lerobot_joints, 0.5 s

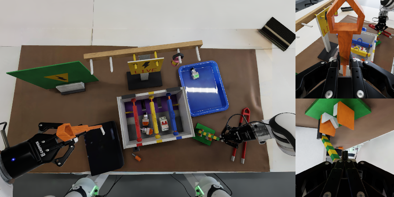R joints -19 -2 -5 -139 38 90 27, 343 -376 116, -28 80 -54, -94 -35 -4, 0. L joints -73 -68 41 -146 20 143 19, 417 219 433, 43 -74 -52, -86 -51 2, 20. Camera 454 18 866, 15 -2 -99, 0 -100 2
{"right_j1.pos": -19.4, "right_j2.pos": -1.8, "right_j3.pos": -4.6, "right_j4.pos": -138.5, "right_j5.pos": 38.4, "right_j6.pos": 90.2, "right_j7.pos": 27.3, "right_grip.pos": 0, "left_j1.pos": -72.8, "left_j2.pos": -67.9, "left_j3.pos": 41.2, "left_j4.pos": -145.7, "left_j5.pos": 20.3, "left_j6.pos": 142.8, "left_j7.pos": 19.4, "left_grip.pos": 23}

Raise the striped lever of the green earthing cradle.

{"right_j1.pos": -15.8, "right_j2.pos": -6.4, "right_j3.pos": -0.8, "right_j4.pos": -137.2, "right_j5.pos": 42.3, "right_j6.pos": 90.8, "right_j7.pos": 37.3, "right_grip.pos": 0, "left_j1.pos": -72.8, "left_j2.pos": -67.9, "left_j3.pos": 41.2, "left_j4.pos": -145.7, "left_j5.pos": 20.3, "left_j6.pos": 142.8, "left_j7.pos": 19.4, "left_grip.pos": 0}
